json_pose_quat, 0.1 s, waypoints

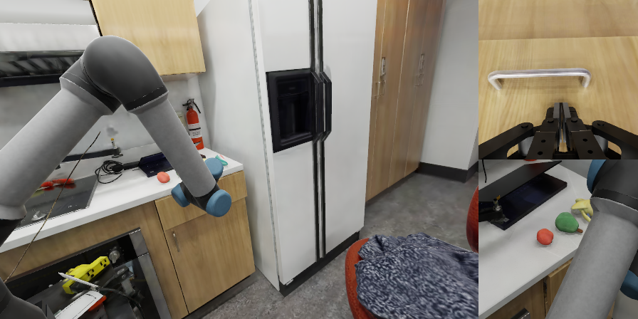R 603 312 -67, 18 73 -66, -97 24 0, 1. Camera 190 -450 355, 63 71 -32, 71 -69 -13
{"arm": {"position": [0.603, 0.312, -0.067], "rotation": [0.325, -0.562, 0.717, 0.254], "gripper": 0.001}}

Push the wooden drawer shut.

{"arm": {"position": [0.607, 0.325, -0.068], "rotation": [0.326, -0.562, 0.716, 0.254], "gripper": 0.000}}
